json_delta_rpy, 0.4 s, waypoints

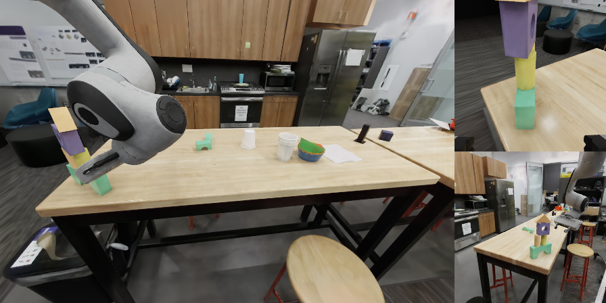R 393 -128 154, 26 76 -59, 95 -31 2, 78. Camera 43 -465 414, 86 8 -50, 11 -99 3

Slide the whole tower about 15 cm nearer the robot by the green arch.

{"arm": {"position": {"x": -7.0, "y": 8.0, "z": 1.3}, "rotation": {"roll": 0.8, "pitch": 1.1, "yaw": -0.4}}}
